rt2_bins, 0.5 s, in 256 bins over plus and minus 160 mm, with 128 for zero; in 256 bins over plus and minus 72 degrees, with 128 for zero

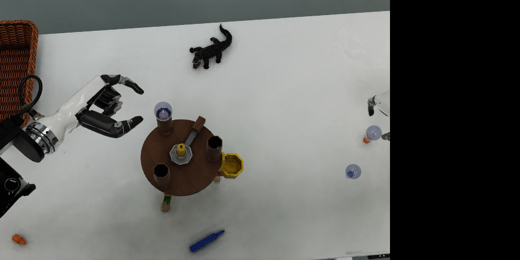R 415 -394 96, -11 38 -92, 96 29 1, 45, tips -66 113 169, -73 179 184, -68 118 134, -87 121 123, -107 124 112. L 424 78 257, -6 -99 -16, 100 -5 -8, 45, tips 29 109 189, 30 189 199, 38 127 148, 59 132 142, 80 136 135. Camera 102 10 931, 37 -3 -93, -9 -100 0

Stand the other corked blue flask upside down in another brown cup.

0 128 126 122 127 129 128 116 128 128 128 128 128 128 128 128 128 128 128 128 128 128 128 128 128 128 128 128 128 114 128 128 128 128 128 128 128 128 128 128 128 128 128 128 128
